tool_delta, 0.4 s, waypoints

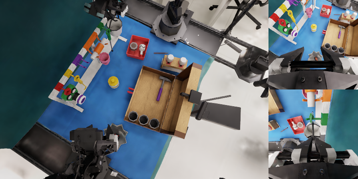R -101 631 524, -1 100 0, -88 -1 47, 4. L -128 609 12, 0 71 71, 100 -1 2, 59. Camera 891, 0 97 25, 100 0 0

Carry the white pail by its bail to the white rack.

R498499505501499500496 L500500500500500500501
